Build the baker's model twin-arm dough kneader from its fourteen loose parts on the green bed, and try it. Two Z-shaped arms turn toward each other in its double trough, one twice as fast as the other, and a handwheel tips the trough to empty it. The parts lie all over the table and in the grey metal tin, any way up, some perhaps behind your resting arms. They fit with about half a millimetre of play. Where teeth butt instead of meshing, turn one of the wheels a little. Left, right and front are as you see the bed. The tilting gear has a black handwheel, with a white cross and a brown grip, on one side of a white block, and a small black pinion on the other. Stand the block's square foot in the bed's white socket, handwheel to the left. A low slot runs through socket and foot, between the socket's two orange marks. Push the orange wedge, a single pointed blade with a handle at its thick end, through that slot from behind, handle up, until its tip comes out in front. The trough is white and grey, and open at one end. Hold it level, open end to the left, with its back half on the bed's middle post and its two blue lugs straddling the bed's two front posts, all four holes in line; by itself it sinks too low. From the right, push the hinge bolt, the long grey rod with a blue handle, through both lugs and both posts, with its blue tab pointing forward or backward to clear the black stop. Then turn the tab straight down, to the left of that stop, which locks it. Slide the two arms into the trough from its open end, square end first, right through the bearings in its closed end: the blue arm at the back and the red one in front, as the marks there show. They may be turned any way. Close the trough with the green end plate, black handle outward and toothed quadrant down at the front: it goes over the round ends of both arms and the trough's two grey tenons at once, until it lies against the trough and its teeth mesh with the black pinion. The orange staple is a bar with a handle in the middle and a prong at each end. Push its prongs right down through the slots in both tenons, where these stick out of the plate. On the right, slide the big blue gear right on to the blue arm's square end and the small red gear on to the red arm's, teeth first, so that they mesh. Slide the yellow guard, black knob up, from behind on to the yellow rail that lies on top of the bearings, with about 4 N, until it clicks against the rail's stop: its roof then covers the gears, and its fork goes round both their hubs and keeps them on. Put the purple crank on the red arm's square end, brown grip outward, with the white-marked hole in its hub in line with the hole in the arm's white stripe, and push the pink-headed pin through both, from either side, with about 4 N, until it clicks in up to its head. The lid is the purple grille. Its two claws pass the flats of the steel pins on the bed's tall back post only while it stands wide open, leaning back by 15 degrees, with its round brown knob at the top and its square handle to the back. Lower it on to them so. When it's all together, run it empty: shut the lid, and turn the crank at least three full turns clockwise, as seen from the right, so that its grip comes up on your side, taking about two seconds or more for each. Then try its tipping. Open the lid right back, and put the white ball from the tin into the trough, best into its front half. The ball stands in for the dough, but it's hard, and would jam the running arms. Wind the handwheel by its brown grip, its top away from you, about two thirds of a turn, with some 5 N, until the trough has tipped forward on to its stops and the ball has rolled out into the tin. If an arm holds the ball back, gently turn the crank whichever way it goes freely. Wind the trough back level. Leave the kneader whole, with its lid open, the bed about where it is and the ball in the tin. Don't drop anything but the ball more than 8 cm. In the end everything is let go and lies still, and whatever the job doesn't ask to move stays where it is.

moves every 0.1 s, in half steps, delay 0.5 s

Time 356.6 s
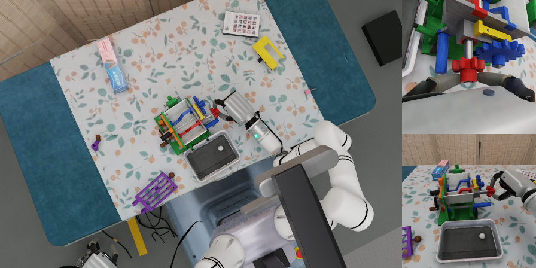C584 R514819310427569497451452573017e602765277 L417807192491580560421458544048e444742145

R496498498502496496490
R495500496500492500490
R495500496498494501490
R496500495498498504490
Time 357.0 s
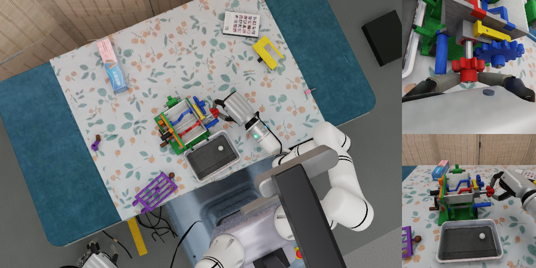C584 R514820309427569499453452574017e602766276 L417807192491580560421458544048e444742145

R495500496498502504490
R495500496500504500490
R496498498502504496490
R499498498504502495490
